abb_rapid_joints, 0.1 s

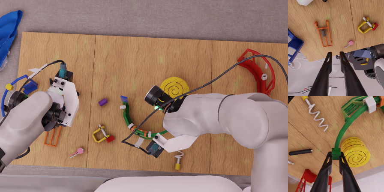R joints -111 -10 137 -4 51 35 20, 241 -50 134, -2 0 -100, 66 75 -2, 11. L joints -69 62 -81 -8 -83 21 75, 258 214 145, -4 0 -100, -36 -93 2, 14. Camera 141 26 1058, 18 0 -98, -3 -100 0
T_ROB_R: MoveAbsJ [-111.0,-9.8,137.2,-3.7,51.0,35.0,19.7], vmax, fine, tool0;
T_ROB_R: g_MoveTo 11.4;
T_ROB_L: MoveAbsJ [-69.0,61.6,-80.8,-8.5,-83.2,20.6,74.7], vmax, fine, tool0;
T_ROB_L: g_MoveTo 14.1;

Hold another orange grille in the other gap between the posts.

T_ROB_R: g_MoveTo 0.0;
T_ROB_L: MoveAbsJ [-66.5,56.9,-82.7,2.4,-83.8,17.0,72.4], vmax, fine, tool0;
T_ROB_L: g_MoveTo 13.8;
